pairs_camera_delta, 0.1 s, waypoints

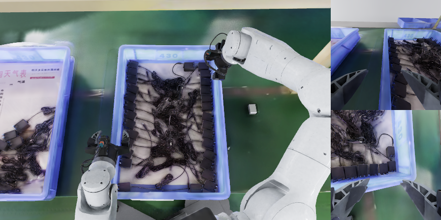R 202 -176 1055, -18 9 98, 11 -99 11, 79. L -195 86 965, 0 -55 83, 100 0 0, 79. Camera 1036, 0 -38 -93

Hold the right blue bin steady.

R: position x=-21 y=-25 z=+12 rotation rx=+3.4 ry=+3.8 rz=-6.5 | L: position x=+0 y=+1 z=+0 rotation rx=+0.4 ry=+0.2 rz=-0.2
